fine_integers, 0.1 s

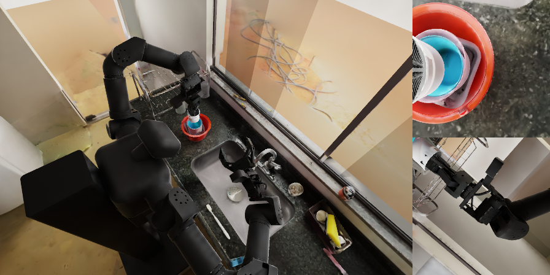R 364 -76 451, 17 98 14, 72 -22 65, 95. L 370 235 301, 2 2 -100, -18 98 1, 6. Camera -12 -460 1181, 33 49 -81, 83 -56 0
36374,-7603,45107,-8669,-15553,-19388,9460,36997,23456,30111,-2753,31091,229,590

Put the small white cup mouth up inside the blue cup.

36366,-7602,45110,-8659,-15556,-19392,9460,36839,23075,28595,-2750,31098,46,3800
